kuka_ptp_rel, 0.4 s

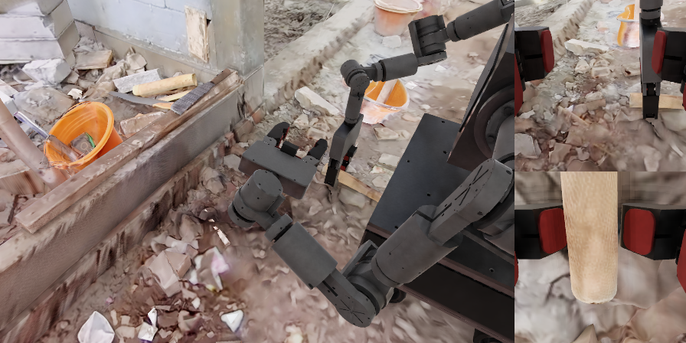R joints -44 80 26 -59 45 80 -137, 398 -224 3, 0 1 -100, 2 100 1, 19. L joints -103 -87 99 -98 -73 79 75, 467 24 360, 15 -95 -28, -97 -9 -21, 106. Camera 135 823 1058, 37 -61 -70, -84 -54 2

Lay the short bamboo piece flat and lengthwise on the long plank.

R: GRIP(9.6)
L: PTP_REL {A1 -1.35, A2 8.72, A3 17.06, A4 -5.18, A5 4.18, A6 -15.22, A7 -15.36}
